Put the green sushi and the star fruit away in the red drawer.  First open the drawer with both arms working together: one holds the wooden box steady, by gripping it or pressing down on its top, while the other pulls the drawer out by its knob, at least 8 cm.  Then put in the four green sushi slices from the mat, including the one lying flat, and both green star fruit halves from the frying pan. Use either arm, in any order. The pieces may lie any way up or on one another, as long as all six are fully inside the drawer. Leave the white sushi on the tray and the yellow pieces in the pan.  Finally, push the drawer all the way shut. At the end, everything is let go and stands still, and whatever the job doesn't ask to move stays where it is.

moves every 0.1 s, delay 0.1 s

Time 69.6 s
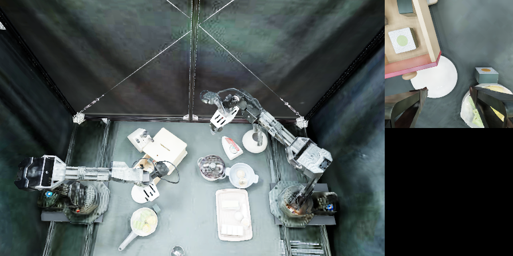C564 R528748366471595488435471429039 L455788311502600501437500578054

L493506491500503502500
L495504495
L496503496
L496503496
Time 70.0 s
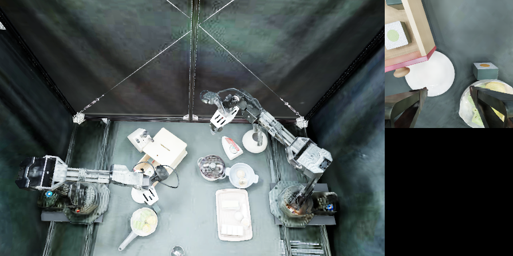C564 R528748366471595488435471429039 L455790309501600501439500579054

L496503496
L496503497
L497502498
L498501499
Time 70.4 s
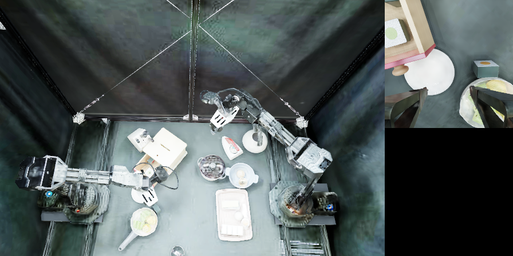C564 R528748366471595488435471429039 L454790308500600501440499580054

hold
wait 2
L510503490
L519505481500500498500
L532510471500500496500
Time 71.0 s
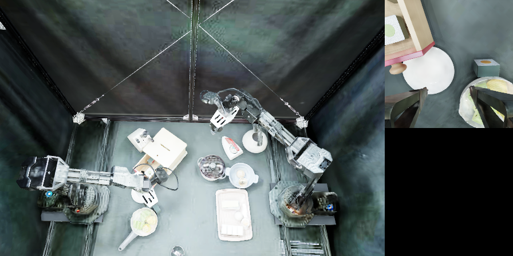C564 R528748366471595488435471429039 L454792306499600501439499579054

L539514468500498495500
L530525476500498497500
L519532485
L509528495500498499500
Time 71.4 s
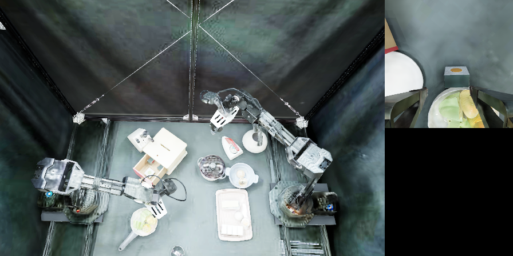C564 R528748366471595488435471429039 L463799297501600501438500579054

L502522500500498500500
L498515501500499501500
L497510501500500502500
L500501500500500500500
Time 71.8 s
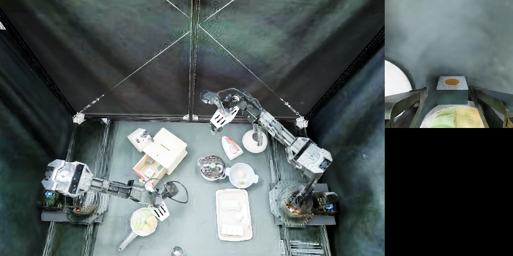C564 R528748366471595488435471429039 L464807296500600501437499578054

L503494500
L503493500500500498460
L504493500500500498460
L505493500500500497460
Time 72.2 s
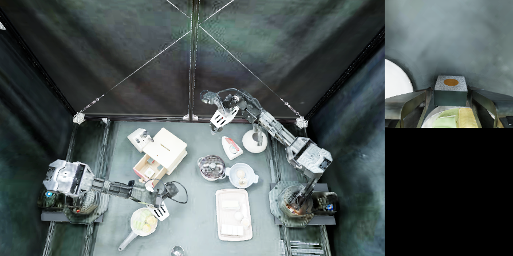C564 R528748366471595488435471429039 L463808296498600502437498578039

L505493499499500497465
L505494499499500497465
L505494499499500497465
L504495500
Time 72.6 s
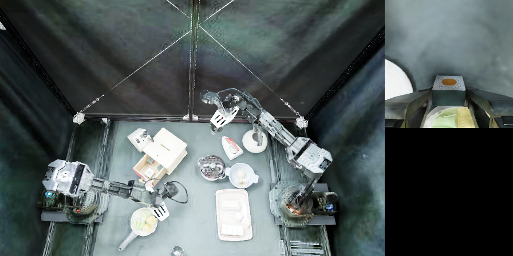C564 R528748366471595488435471429039 L464807296499600501437499578036

L503496500
L502498500
hold
hold
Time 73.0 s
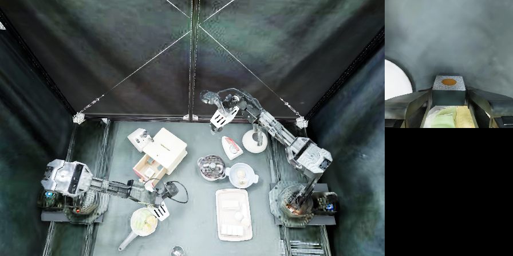C564 R528748366471595488435471429039 L464806296501600501437500578036

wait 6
L500485501
L501469501
L499455504501499500490
L495449508502498500490
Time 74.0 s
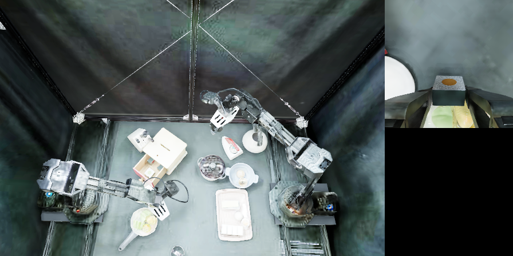C564 R528748366471595488435471429039 L465799296501600501437500578036

L491453526507494497490
L489458543511491493490
L490465559514488487490
L490470567516487484490
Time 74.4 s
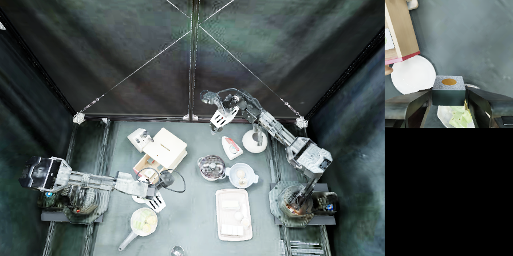C564 R528748366471595488435471429039 L463782305508599510432499574036

L489481572516488483490
L488490573516489483490
L490511563513491489490
L492528552510494495490
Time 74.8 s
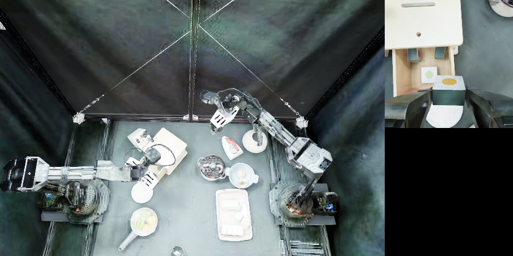C564 R528748366471595488435471429039 L460774329527592530422502563036

L497537534506497500490
L499540523503499502490
L500540515500500503490
L501540512499500504490
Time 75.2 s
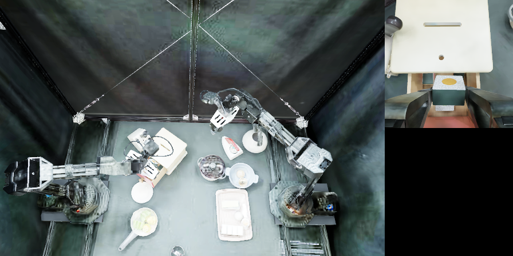C564 R528748366471595488435471429039 L461783341530588537420501560036

L500536511499499504490
L498534509500499505490
L496527506500499505490
L494522505500499505490
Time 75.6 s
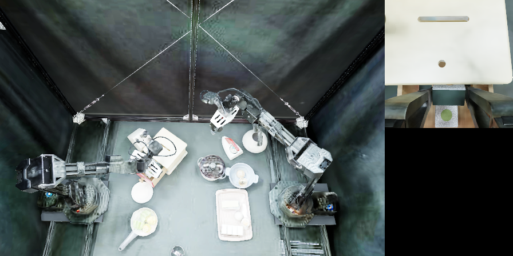C564 R528748366471595488435471429039 L462792345528588538420500560036

L495512503500499503514
L496506502500499501507
L496505501500499501505
L496505501
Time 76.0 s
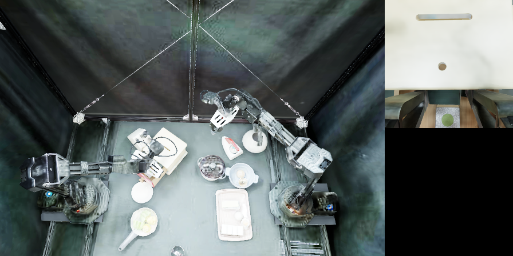C564 R528748366471595488435471429039 L463794346527588538420499560043

L495505501
L495505501
L496505500
L495506501
L496505500
L497505500
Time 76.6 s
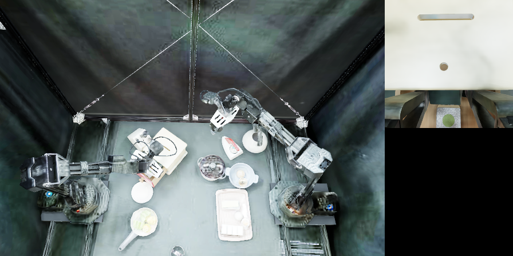C564 R528748366471595488435471429039 L462795346527588538420498560042

L498504500
L498502500
hold
hold
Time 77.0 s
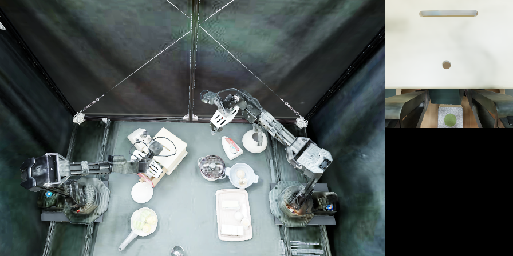C564 R528748366471595488435471429039 L462795346526589538420498559042

hold
L498487495
L495473492
L488461480500502502500
L485454470500506504500
L485462453498517509500
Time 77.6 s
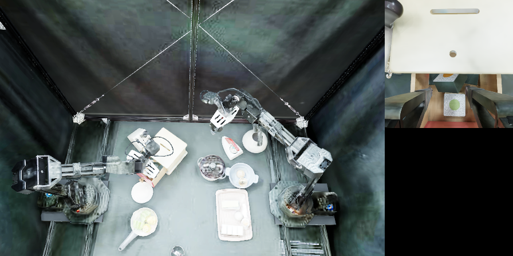C564 R528748366471595488435471429039 L457788342522590538420495559042

L487473441496525513500
L490484432494532513500
L492491429493535512500
L489504429492537513500
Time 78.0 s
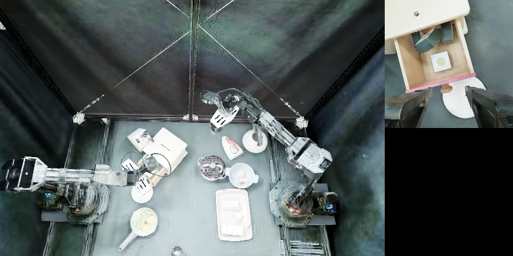C564 R528748366471595488435471429039 L451781323517595527443487581042

L486516430492538515500
L485523433491536513500
L484525436490535511500
L487520449491528508500
